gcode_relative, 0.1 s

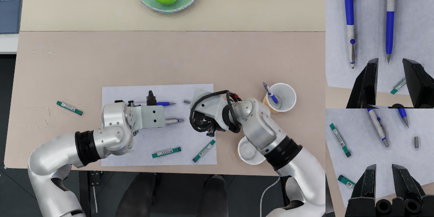R 278 -73 61, -1 58 -81, 94 -27 -20, 19. L 268 92 43, 4 -6 -100, -99 -13 -3, 30. Camera 164 -25 864, 18 5 -98, 3 -100 -5

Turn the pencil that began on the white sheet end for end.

T1 G91 G1 X0.0 Y0.0 Z0.0 A0.0 B0.0 C0.0 S20.1
T2 G91 G1 X0.3 Y-0.4 Z-8.2 A-0.3 B0.0 C0.6 S29.7
